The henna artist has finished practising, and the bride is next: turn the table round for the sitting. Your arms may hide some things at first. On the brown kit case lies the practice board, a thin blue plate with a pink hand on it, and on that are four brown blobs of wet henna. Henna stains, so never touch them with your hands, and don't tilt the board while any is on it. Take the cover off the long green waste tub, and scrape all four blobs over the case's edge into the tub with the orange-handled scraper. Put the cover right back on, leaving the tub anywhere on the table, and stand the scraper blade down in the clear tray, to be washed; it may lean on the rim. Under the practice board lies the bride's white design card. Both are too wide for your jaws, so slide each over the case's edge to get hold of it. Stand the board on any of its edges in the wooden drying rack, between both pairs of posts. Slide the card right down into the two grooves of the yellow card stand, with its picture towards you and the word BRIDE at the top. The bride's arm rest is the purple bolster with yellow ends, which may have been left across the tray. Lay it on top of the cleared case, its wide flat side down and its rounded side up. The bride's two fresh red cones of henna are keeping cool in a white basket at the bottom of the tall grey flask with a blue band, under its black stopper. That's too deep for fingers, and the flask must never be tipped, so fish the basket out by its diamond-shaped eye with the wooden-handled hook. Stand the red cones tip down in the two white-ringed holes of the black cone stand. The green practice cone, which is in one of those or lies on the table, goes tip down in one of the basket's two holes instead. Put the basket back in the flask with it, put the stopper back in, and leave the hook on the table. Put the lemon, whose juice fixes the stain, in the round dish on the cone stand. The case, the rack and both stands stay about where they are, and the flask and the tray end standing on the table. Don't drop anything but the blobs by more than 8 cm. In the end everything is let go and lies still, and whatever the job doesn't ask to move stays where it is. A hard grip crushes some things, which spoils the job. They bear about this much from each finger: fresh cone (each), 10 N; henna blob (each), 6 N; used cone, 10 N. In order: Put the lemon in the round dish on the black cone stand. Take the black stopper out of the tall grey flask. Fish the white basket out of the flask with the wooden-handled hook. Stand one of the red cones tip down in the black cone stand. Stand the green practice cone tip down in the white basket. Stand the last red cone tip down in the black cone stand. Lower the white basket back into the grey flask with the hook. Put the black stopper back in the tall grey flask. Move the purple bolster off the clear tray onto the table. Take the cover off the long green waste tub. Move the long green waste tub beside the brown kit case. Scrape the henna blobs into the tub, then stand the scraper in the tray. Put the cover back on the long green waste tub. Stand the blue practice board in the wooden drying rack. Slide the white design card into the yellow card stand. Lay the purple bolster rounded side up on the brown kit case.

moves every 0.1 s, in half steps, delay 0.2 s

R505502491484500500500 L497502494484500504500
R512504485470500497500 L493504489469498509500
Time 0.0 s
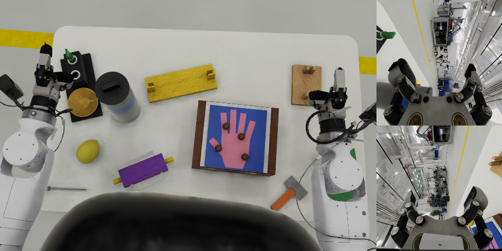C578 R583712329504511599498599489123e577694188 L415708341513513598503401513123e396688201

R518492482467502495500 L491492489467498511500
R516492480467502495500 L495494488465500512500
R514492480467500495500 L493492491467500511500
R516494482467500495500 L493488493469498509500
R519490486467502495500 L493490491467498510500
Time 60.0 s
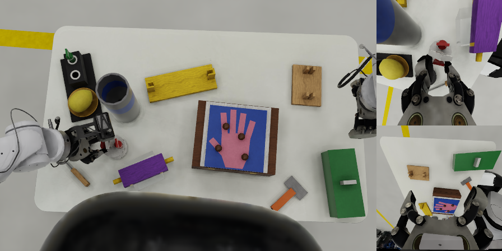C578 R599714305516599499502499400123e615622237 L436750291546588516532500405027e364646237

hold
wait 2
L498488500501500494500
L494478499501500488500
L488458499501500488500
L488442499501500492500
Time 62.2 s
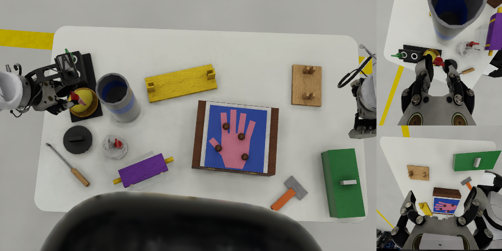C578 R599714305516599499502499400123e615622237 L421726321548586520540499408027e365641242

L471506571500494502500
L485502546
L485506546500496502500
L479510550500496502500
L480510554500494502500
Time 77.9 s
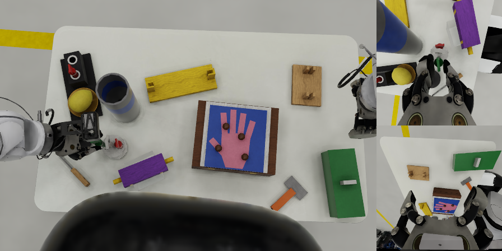C578 R599714305516599499502499400123e615622237 L436742291562578508514499401021e363643236

L502532500
L502522498
L504518500
L502518500500500502500
L502518498
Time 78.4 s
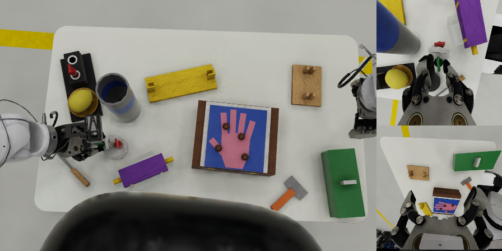C578 R599714305516599499502499400123e615622237 L436748291562578508514499401021e365646237

L502516500
L502516500499500508500
L504514500499500512500
L510510501499500510500
L508506501501500506500
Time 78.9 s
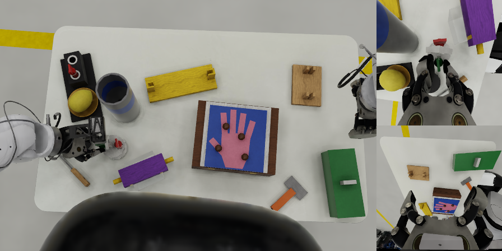C578 R599714305516599499502499400123e615622237 L436753291557582508515499401021e366648239

L506500501500502502525
L502500500500502502525
L500498502500500500516
L500498502
hold
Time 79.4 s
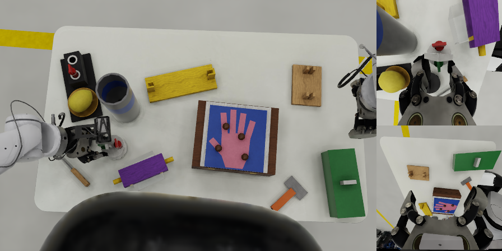C578 R599714305516599499502499400123e615622237 L437754291555583507514499401045e366648239

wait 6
L479462496
L457422494
L462400502503504514500
L480396502504506524500
L502386502504510524500
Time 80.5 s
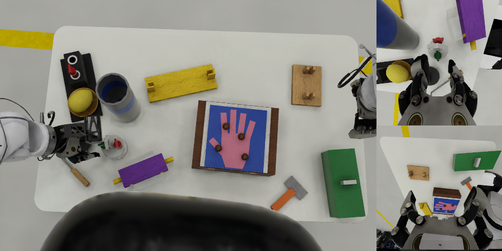C578 R599714305516599499502499400123e615622237 L430742290551586506514499401045e363641235

L500388504503510528500
L503386508505510528500
L503386508505510528500
L511396507505510530500
L523404508505512528500
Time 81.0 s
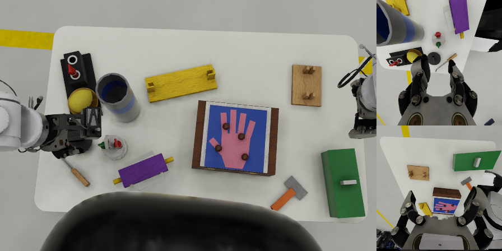C578 R599714305516599499502499400123e615622237 L429714289527596504506502400045e361633235

L549430505505512526500
L565454507507512525500
L554476500504510516500
L554496500501508514500
L561508502500508522500
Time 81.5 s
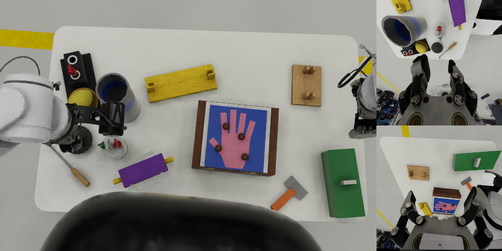C578 R599714305516599499502499400123e615622237 L439698290505600505497505400045e368634250

L557508502502510520500
L539528506504510522500
L532552503503508526500e585478578
L522542498500506520500e568476557
L508546501500506518500
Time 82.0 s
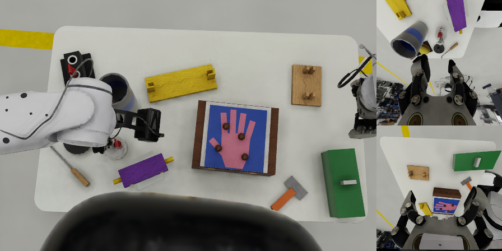C578 R599714305516599499502499400123e615622237 L451705290487599506491505401045e383628269

L500562504500506520500
L500572496500508520500
L500574496500506520500e570504537
L498574496500506522500e580500536
L494564503502506522500
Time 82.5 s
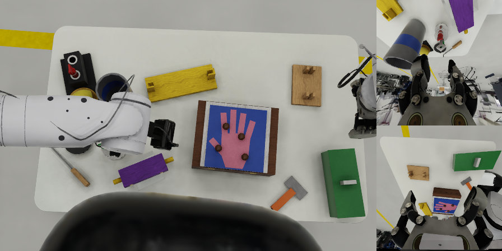C578 R599714305516599499502499400123e615622237 L452720290472596508485504401045e398629279

L498544500499504512500
L500538496499504510500e550496515
L500536500501504510500e558488516
L498530504501504512500
L498526504501502510500
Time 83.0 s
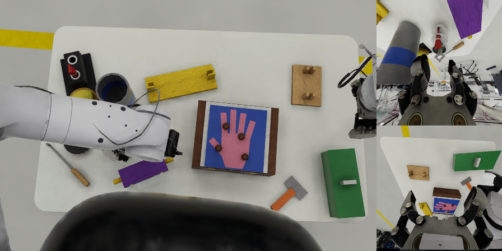C578 R599714305516599499502499400123e615622237 L452732290460591510481502402045e413630285

L500524498501502506500e543492508
L498520498501502506500e545480507
L497512506503502506500
L498514504502502504500
L500516500500502504500e538490502
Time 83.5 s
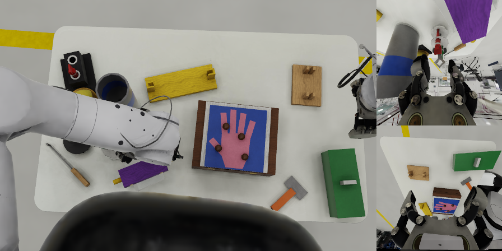C578 R599714305516599499502499400123e615622237 L452737290455589511479501402045e423628287

L502516498500502504500e547486503
L499504506
hold
hold
hold
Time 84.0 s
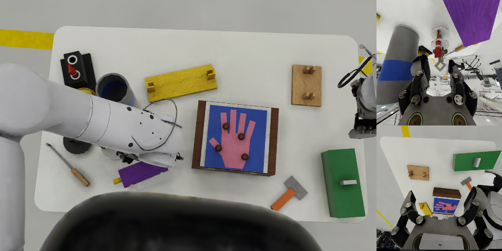C578 R599714305516599499502499400123e615622237 L451740290453588512478501402045e428628287

hold
L490516503500498502500
L481530506
L478532504498498500500
L486518501e510498501
L490514501e516494500
L490514505
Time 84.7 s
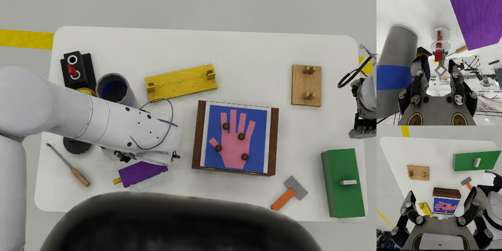C578 R599714305516599499502499400123e615622237 L448745290453588510480500402045e429629287

L490516503
L492516501
L494512501
L494512501
L494514501
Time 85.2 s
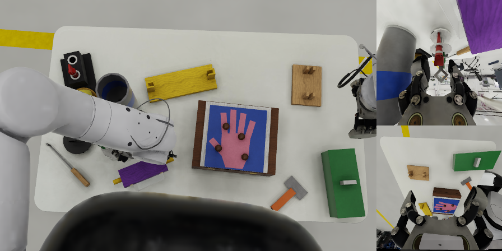C578 R599714305516599499502499400123e615622237 L447748292453587511480501402045e430630287

L494514499
L496508498500500500495
L498504498500500500495
L500502498500500500494
L500502498500500500494e508498501
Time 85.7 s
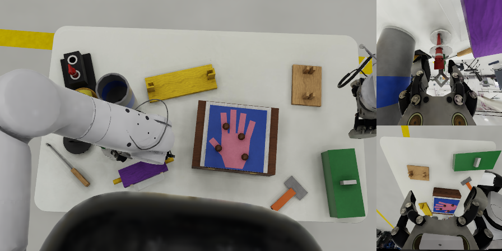C578 R599714305516599499502499400123e615622237 L446750292453588511480501402042e430631287

L500502498500500500494
L500498502500500502494
L500500502500500500494
L500500500500500500494
L500500498500500500494
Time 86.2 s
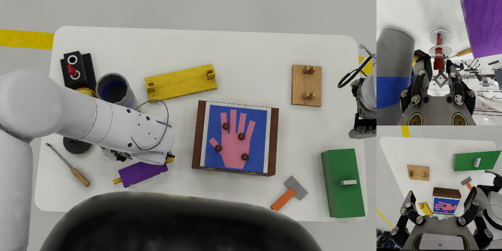C578 R599714305516599499502499400123e615622237 L445751292452587511480501402032e431631287

L500500498500500500494
L500500498500500500495
hold
hold
hold
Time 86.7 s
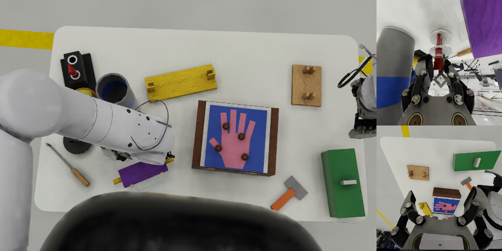C578 R599714305516599499502499400123e615622237 L445751292453587511480501402026e432631287

L500500500500500500507
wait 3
L504486502499500510500
L508472503498500518500
L515450506499500512500
L513434507
L509416505500504500500e504420498
L506408503e505408493
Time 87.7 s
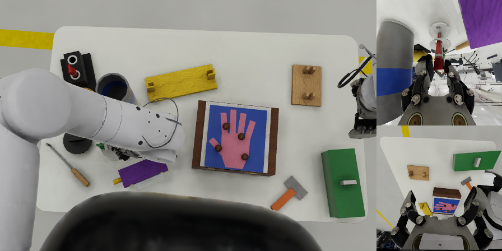C578 R599714305516599499502499400123e615622237 L447741292445583509480498402026e434625286

L503394510502516500500
L503384508502528498500
L499384510500530498500
L495390515500528498500e475388456
L485410532502528496500e471402455
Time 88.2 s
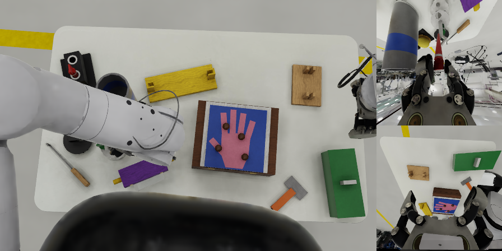C578 R599714305516599499502499400123e615622237 L448715292448584517464497407026e431603283

L473424549504528498500
L464452556502524498500
L462476560500520498500
L461486554500516498500
L464492556500514498500
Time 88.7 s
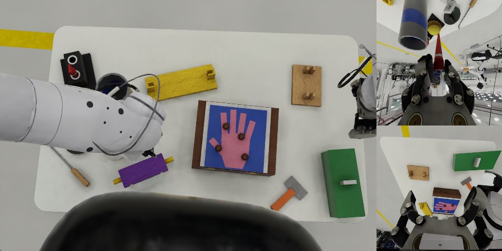C578 R599714305516599499502499400123e615622237 L441699303455585529442497419026e420587275

L462496560500514498500
L458500563502514498500
L468502542500508498500
L470502541498508498500
L466500556500516498500
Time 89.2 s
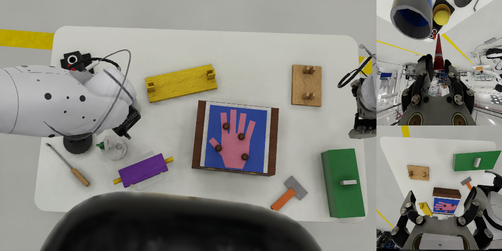C578 R599714305516599499502499400123e615622237 L433698317461585535432498427026e408589272

L456502563502514498500
L468504540500508500500e493496495
L468510540498510500500e506490497
L464508556500518500500
L456512563502516500500
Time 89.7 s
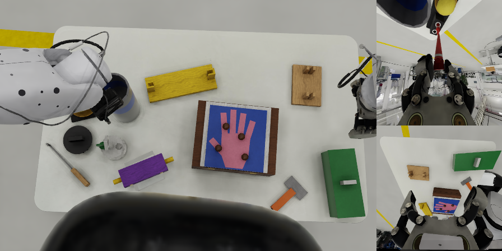C578 R599714305516599499502499400123e615622237 L426700329468586539422499438026e401591271

L459528555500514500500e505510508
L461538550498516498500e518508514
L461536546498518502500
L464546542500516502500
L472558537500516500500
